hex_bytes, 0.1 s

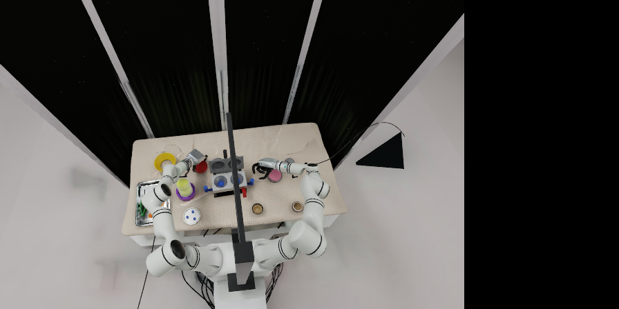R 118 1274 611, -65 55 -53, -64 -2 77, 36, tips -17 87 123, -34 117 149, -43 76 115, -55 77 96, -72 81 90. L -214 1311 697, 15 98 -11, 56 1 83, 82, tips 14 72 137, 29 139 154, 28 82 89, 43 83 79, 60 85 70. Camera 1340, -2 86 51, 100 2 0

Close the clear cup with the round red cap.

8008008008008008009F38008008008008008008008008008008008008008008007A778E70182681D8A362F800800800800800800800800800800800800800800800
